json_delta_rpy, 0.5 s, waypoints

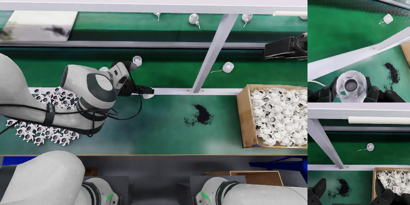R 353 -305 415, 52 -1 -86, -2 -100 -1, 89. L 426 39 96, 25 -68 -69, -39 -72 57, 52. Camera 76 27 720, 43 -2 -90, -1 -100 2

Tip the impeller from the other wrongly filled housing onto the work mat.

{"left": {"position": {"x": -12.4, "y": 1.7, "z": 0.8}, "rotation": {"roll": 2.1, "pitch": 40.4, "yaw": 42.2}, "grip": 0.14}}
